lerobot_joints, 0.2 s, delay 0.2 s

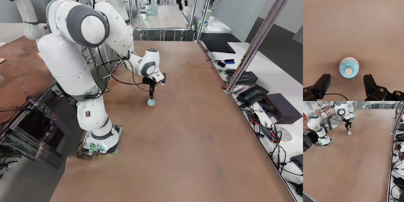R joints 23 -1 28 -148 -1 148 57, 283 341 98, 2 0 -100, -10 -100 0, 63. Camera 294 -375 776, -2 69 -72, 100 3 0
{"j1.pos": 22.6, "j2.pos": -1.1, "j3.pos": 27.8, "j4.pos": -148.5, "j5.pos": -0.6, "j6.pos": 147.8, "j7.pos": 57.4, "grip.pos": 100}

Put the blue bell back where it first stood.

{"j1.pos": 23.4, "j2.pos": -8.0, "j3.pos": 27.3, "j4.pos": -146.5, "j5.pos": 5.9, "j6.pos": 139.1, "j7.pos": 51.2, "grip.pos": 100}
